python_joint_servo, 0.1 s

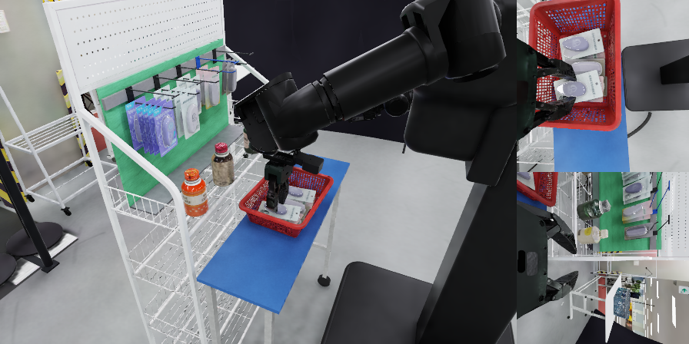R joints 38 -29 0 -116 -27 2 -12, 413 -327 87, 95 0 -30, 0 -100 0, 56. L joints -61 27 -103 -84 -40 -25 -60, 357 71 -62, 0 0 -100, 8 100 0, 38. Camera 50 872 618, 36 -76 -54, -91 -42 0
right.servo_j([0.670, -0.504, -0.005, -2.022, -0.476, 0.031, -0.212])
right.gripper.move(0.056)
left.servo_j([-1.066, 0.477, -1.804, -1.469, -0.695, -0.440, -1.047])
left.gripper.move(0.038)

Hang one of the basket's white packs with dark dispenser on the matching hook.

left.servo_j([-1.089, 0.538, -1.781, -1.600, -0.686, -0.400, -1.105])
left.gripper.move(0.023)
